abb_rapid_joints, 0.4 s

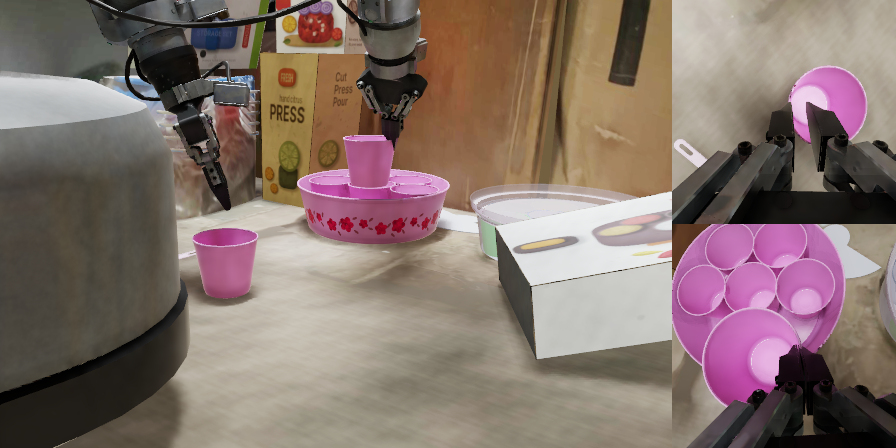R joints -14 49 -61 95 95 -21 36, 478 -69 158, 43 28 -86, 34 -93 -13, 2. L joints 18 -55 82 -109 -90 17 -46, 217 -12 107, 18 -32 -93, -63 -76 14, 12. Camera -255 -643 291, 70 66 -26, 69 -73 1
T_ROB_R: MoveAbsJ [-13.8,49.2,-60.8,94.6,94.8,-20.6,35.6], vmax, fine, tool0;
T_ROB_R: g_MoveTo 2.1;
T_ROB_L: MoveAbsJ [18.2,-54.6,81.7,-109.2,-90.0,17.3,-46.1], vmax, fine, tool0;
T_ROB_L: g_MoveTo 11.6;

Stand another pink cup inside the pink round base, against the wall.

T_ROB_R: MoveAbsJ [-12.6,51.1,-60.2,91.1,95.2,-21.8,33.6], vmax, fine, tool0;
T_ROB_R: g_MoveTo 0.0;
T_ROB_L: g_MoveTo 11.7;
